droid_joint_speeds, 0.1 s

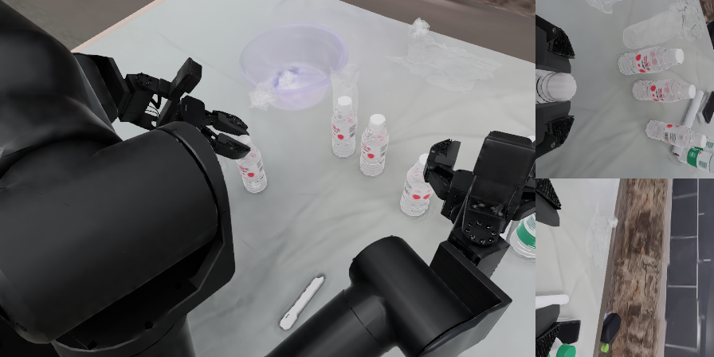R joints 14 -7 -26 -129 -6 36 37, 484 -329 289, 93 27 -25, 28 -96 2, 82. L joints 27 21 -13 -149 -11 63 -30, 316 93 168, 56 -48 -68, -65 -76 0, 33. Camera 16 -397 776, 34 50 -80, 69 -71 -15

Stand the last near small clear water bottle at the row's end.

[0.00, 0.00, 0.00, 0.00, 0.00, 0.00, 0.00, 0.00, 0.00, -0.01, 0.01, -0.02, -0.01, -0.02, 0.02, 1.00]
